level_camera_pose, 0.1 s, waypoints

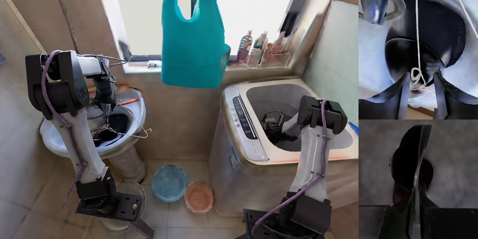R 481 777 529, -4 81 59, 100 0 7, 7. L -373 493 554, -29 92 27, 95 25 18, 37. Camera 1034, -3 73 69, 100 3 0
R620694382496581559600500507007 L407623389471592527595525518037

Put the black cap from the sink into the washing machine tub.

R623699381504582558600493503001 L404624390467591526594528519036
